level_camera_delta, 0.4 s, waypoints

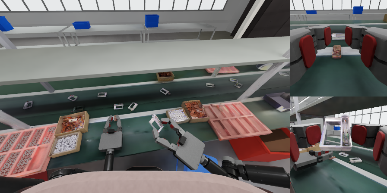R 73 521 270, -78 -16 60, 61 2 80, 33. L -252 719 439, -14 8 99, 99 4 13, 36. Base. Camera 777, 1 73 69, 100 -1 0

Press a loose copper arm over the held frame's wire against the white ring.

R500497500500500500491 L497497503504502501499 B500500500
